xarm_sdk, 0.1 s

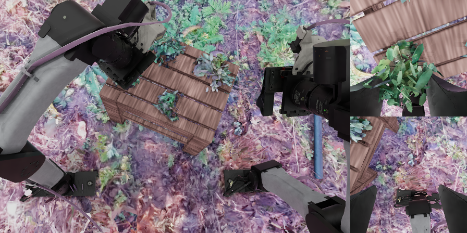R 176 -266 303, 54 9 -83, 9 -99 -5, 87. L 251 93 266, 25 -23 -94, -71 -71 -1, 52. Camera -19 10 850, 27 -6 -96, -2 -100 6
right.set_servo_cartesian([175.6, -265.7, 302.6, -176.5, -33.4, 3.2])
right.set_gripper_position(847)
left.set_servo_cartesian([250.8, 93.2, 265.8, -179.3, -20.0, -45.3])
left.set_gripper_position(510)

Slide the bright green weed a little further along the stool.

right.set_servo_cartesian([175.6, -265.4, 302.7, -176.5, -33.4, 3.3])
right.set_gripper_position(849)
left.set_servo_cartesian([244.4, 101.8, 262.6, -179.4, -21.5, -45.3])
left.set_gripper_position(112)
